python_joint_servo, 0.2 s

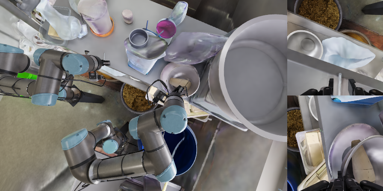R joints 67 -90 64 -85 -77 59, 572 -339 567, 42 7 -90, 89 16 43, 4. L joints 35 -95 74 -66 -68 -98, 429 96 481, 27 26 -93, -68 73 1, 30. Camera 413 -270 1187, 6 6 -100, 70 -72 0
right.servo_j([1.163, -1.569, 1.112, -1.486, -1.337, 1.036])
right.gripper.move(0.004)
left.servo_j([0.607, -1.658, 1.298, -1.153, -1.188, -1.715])
left.gripper.move(0.030)

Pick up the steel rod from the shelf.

right.gripper.move(0.000)
left.servo_j([0.613, -1.666, 1.322, -1.174, -1.188, -1.708])
